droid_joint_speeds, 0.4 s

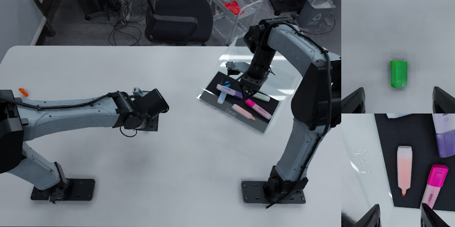R joints 9 116 100 -87 -2 -44, 328 -290 119, -23 1 -97, 78 -60 -18, 40. L joints -57 96 62 -40 -19 -51, 232 89 74, 40 -3 -92, -7 -100 0, 65. Camera -91 -9 733, 47 0 -88, 1 -100 0

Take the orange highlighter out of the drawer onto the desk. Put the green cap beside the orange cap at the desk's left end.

[0.00, 0.00, 0.00, 0.00, 0.00, 0.00, 0.61, 0.00, 0.01, 0.00, 0.01, 0.00, 0.00, 0.34]
